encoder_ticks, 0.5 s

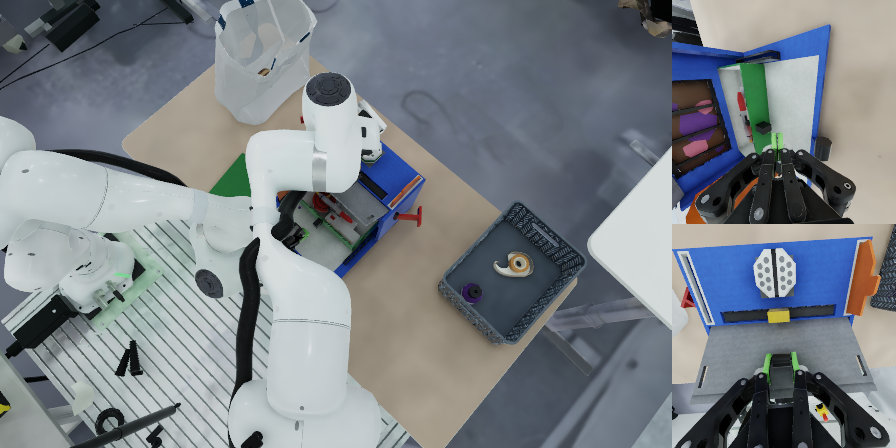R joints 38 24 1 -69 -2 94 41, 543 12 257, 6 -1 -100, -2 -100 0, 27. L joints -46 4 -2 -137 81 148 -28, 427 17 48, 70 -2 -72, -72 2 -70, 0. Camera 255 -259 1183, 21 20 -96, 68 -73 0
2478,2327,2065,1262,2023,3123,2516,27,1521,2097,2025,492,2971,3736,1728,0

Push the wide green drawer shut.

2478,2327,2065,1262,2023,3123,2516,0,1524,2116,2029,501,2991,3743,1710,0
